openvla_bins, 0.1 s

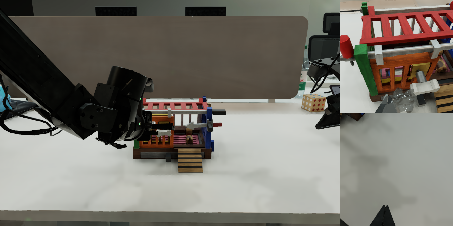R 300 24 562, -37 57 74, 82 -17 54, 0. L -63 33 643, 16 10 98, 99 5 -16, 0. Camera 343, 0 -95 -32

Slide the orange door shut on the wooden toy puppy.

128 128 128 128 128 128 0 128 128 131 128 128 128 0
